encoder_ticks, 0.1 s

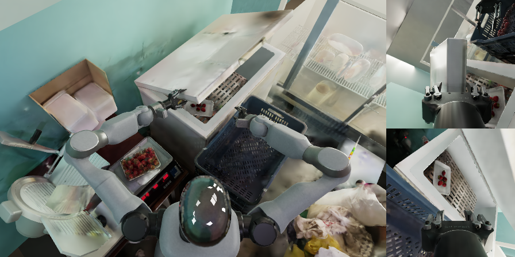R joints -127 -41 75 100 39 -21 -9, 660 -205 319, 73 26 -63, 67 -5 75, 49. L joints 132 44 -72 -90 -43 -16 -6, 699 77 411, 67 -70 -24, -49 -18 -85, 63. Camera -130 39 1449, 51 0 -86, 3 -100 2
601,1579,2902,3186,2495,1809,1942,49,3549,2547,1229,1029,1554,1869,1980,63

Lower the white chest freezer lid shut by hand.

650,1642,2874,3221,2463,1824,1908,50,3571,2562,1245,995,1609,1909,1910,63
